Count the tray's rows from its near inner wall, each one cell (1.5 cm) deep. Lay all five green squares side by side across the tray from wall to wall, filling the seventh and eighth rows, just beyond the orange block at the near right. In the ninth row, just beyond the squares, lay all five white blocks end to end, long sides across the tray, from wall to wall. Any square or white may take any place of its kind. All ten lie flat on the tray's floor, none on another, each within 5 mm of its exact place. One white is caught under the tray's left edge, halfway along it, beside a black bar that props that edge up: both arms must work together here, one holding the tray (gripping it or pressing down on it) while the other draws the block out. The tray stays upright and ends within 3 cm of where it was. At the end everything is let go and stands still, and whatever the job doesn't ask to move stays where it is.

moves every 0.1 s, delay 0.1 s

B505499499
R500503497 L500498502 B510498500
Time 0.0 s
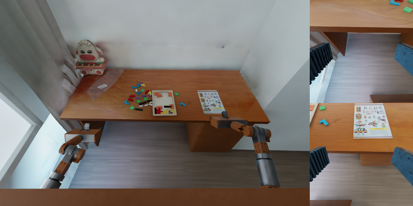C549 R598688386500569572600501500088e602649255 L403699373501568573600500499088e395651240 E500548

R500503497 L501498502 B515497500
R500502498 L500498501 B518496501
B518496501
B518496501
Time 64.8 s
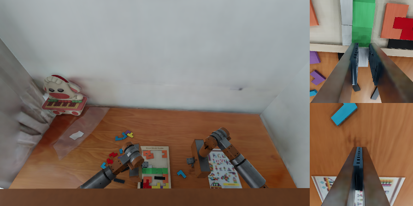C549 R553710317496600501500499600000e609649261 L479714314508600500506499400013e421651256 E500548

L546500513500504493490
L535501511500503494490
L519504506500502497490
L506507502
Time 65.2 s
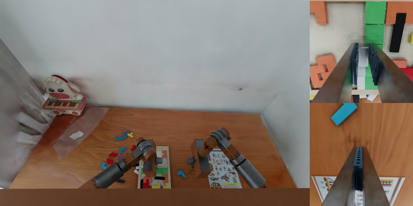C549 R553710317496600501500499600000e609649261 L500714319520598500499500400013e431648263 E500548

L502505500
hold
hold
hold
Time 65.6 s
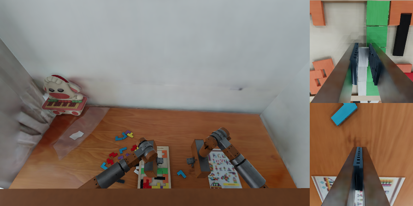C549 R553710317496600501500499600000e609649261 L501717320520598499499500400013e432647264 E500548

L502500503
L503501504
L501503502
L499504500
L497502499
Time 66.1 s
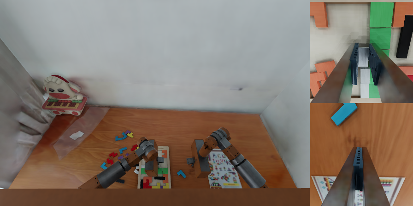C549 R553710317496600501500499600000e609649261 L502717321520598500499500400013e432647265 E500548

L496500498
L498500499
hold
hold
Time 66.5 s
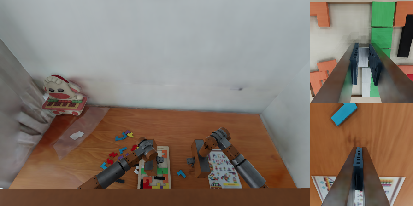C549 R553710317496600501500499600000e609649261 L502717321521598500499501400013e432647265 E500548

hold
L498501498
L497502497
L497502497
L497502497
L499501498
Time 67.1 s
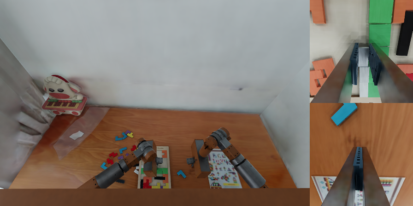C549 R553710317496600501500499600000e609649261 L501718320521598500499500400013e431647264 E500548

hold
hold
hold
L500500500500499500514
L500500500500499500507
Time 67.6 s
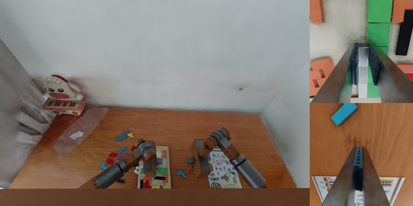C549 R553710317496600501500499600000e609649261 L501718320521598500499500400013e431648263 E500548

hold
hold
hold
hold
